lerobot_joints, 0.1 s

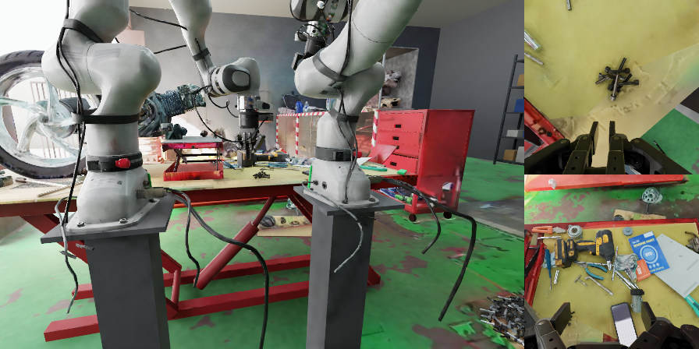R joints -6 -62 -5 -160 0 124 -9, 349 -352 384, 46 1 -89, -1 -100 -2, 90. L joints -17 8 -37 -142 8 148 -16, 274 -88 87, 0 -1 -100, -71 -71 1, 18. Camera -685 87 233, 95 -22 -22, -23 -97 0
{"right_j1.pos": -5.6, "right_j2.pos": -62.3, "right_j3.pos": -4.9, "right_j4.pos": -160.3, "right_j5.pos": 0.5, "right_j6.pos": 124.2, "right_j7.pos": -8.6, "right_grip.pos": 100, "left_j1.pos": -16.6, "left_j2.pos": 8.2, "left_j3.pos": -37.1, "left_j4.pos": -141.9, "left_j5.pos": 8.5, "left_j6.pos": 147.6, "left_j7.pos": -16.1, "left_grip.pos": 20}

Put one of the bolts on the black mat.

{"right_j1.pos": -5.6, "right_j2.pos": -62.3, "right_j3.pos": -4.9, "right_j4.pos": -160.3, "right_j5.pos": 0.5, "right_j6.pos": 124.2, "right_j7.pos": -8.6, "right_grip.pos": 100, "left_j1.pos": -18.4, "left_j2.pos": 13.3, "left_j3.pos": -35.3, "left_j4.pos": -139.4, "left_j5.pos": 15.3, "left_j6.pos": 148.9, "left_j7.pos": -15.7, "left_grip.pos": 20}
